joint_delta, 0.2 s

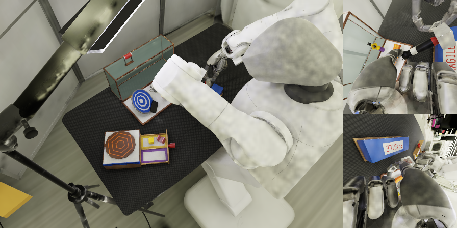R joints 114 -41 -49 97 -24 9 -17, 410 -93 107, -44 57 -70, -78 14 61, 20, tips -38 -83 197, -37 -111 197, -18 -77 99, 1 -78 93, 19 -85 82. L joints 117 -13 -54 93 105 -30 -11, 458 0 97, 47 -73 -49, -56 18 -81, 22, tips -45 83 195, -44 113 196, -21 74 101, -1 77 95, 18 83 84. Camera -48 557 1043, 40 -33 -86, -64 -76 0

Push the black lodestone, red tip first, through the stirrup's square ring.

R496506503492503502502480t500501500i500500500 L504500503508507496507478i500500500
